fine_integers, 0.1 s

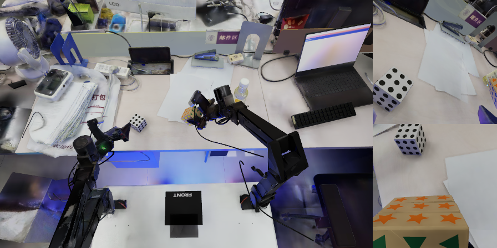R 336 -51 138, 23 76 -61, 89 -41 -17, 57. L 276 234 174, 86 -42 -29, -18 -78 60, 88. Camera -143 -30 951, 48 1 -88, -3 -100 -2
33564,-5144,13842,-20531,-11953,-8631,5700,27616,23370,17406,20976,2379,13158,8780

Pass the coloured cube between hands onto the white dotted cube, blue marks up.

34003,-2173,17707,-17265,-11716,-10814,1656,28632,20283,18903,19551,2402,10483,8780
